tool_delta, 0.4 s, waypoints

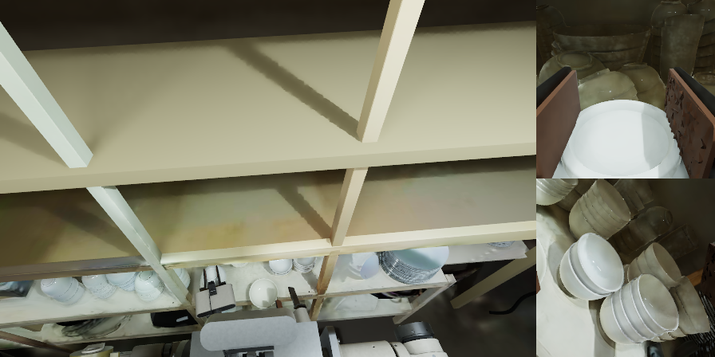R 35 1098 339, -24 19 95, 55 -78 29, 84. L -274 1109 450, -27 6 96, 96 1 27, 44. Camera 1289, -2 75 66, 100 3 0

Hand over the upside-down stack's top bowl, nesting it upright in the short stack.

R500500500500500501500 L504528488491500454456
